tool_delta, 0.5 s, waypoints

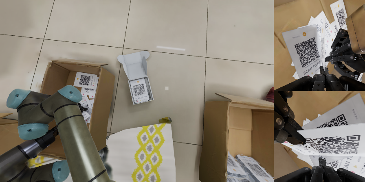R -337 663 -24, 36 92 -16, -57 35 75, 0. L -377 614 -83, 43 74 51, 49 -67 56, 2. Camera 711, -1 99 14, 100 1 0

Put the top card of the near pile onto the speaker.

R490494462499500500515 L501518480500500500498
